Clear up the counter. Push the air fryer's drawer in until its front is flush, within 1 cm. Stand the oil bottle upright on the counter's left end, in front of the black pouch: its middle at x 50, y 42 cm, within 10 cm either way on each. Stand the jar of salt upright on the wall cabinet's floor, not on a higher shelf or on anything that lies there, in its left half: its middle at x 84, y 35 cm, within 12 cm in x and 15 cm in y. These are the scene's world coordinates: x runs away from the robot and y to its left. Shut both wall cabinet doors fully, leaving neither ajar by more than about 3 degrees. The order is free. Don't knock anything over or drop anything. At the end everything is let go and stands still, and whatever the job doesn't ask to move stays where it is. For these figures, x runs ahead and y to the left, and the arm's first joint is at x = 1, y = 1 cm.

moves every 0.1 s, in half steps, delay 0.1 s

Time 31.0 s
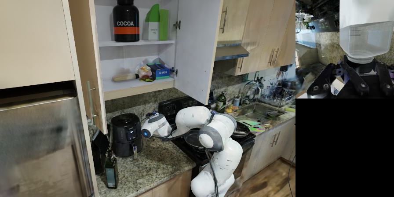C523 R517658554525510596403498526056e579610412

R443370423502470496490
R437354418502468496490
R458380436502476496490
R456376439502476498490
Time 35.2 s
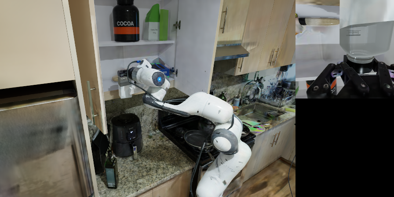C523 R459561510440510579420499440056e587609411

R438456592504486500490
R431478586504490500490
R431486584502494500490
R437490586
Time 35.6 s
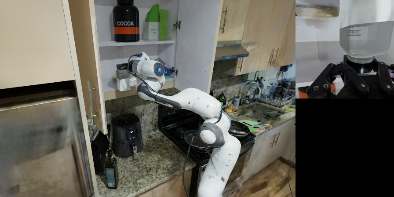C523 R453556525434510575425500434056e578610422

R439492590
R442492592
R444492594
R446494598
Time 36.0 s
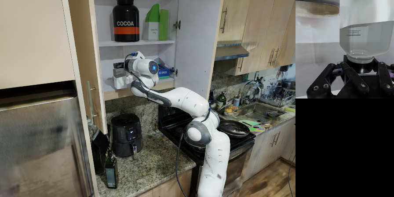C523 R446556537433510574426500433056e566614431

R448494601
R461494579
R470500558
R477506542
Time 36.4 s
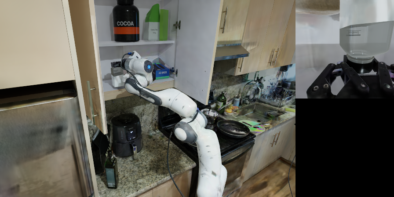C523 R440557549434509574425501433056e555620441

R486514527
R493520516
R498522508
R500520504
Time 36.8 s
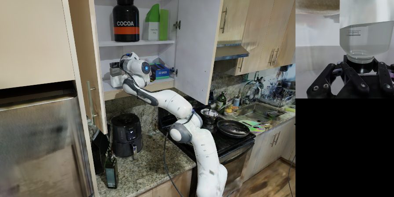C523 R437559553434509575425502434056e551624445

R502520502496500502532
R504522502496500502532
R506518502496500502532
R506524504494500498524
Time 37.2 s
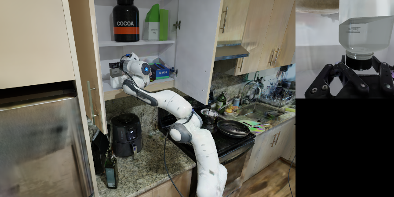C523 R436558553433506574426502433069e551624445

R532506474492502496514
R559482442490502497500
R579466419490502495500
R588464402488500495500
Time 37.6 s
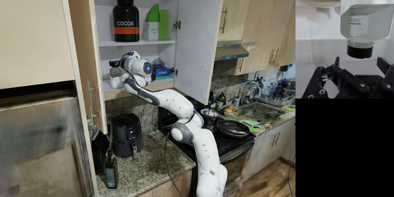C523 R440552550433502574426502433088e553622443

R566496426484500493500
R537532454483500491500
R513558479483502489500
R496568496485502491500
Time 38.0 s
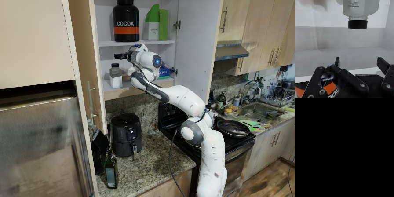C523 R451541539433501574426501433088e562616435

R490566501485502491500
R492558500486502493500
R496548498488502495500
R500538500490502495500
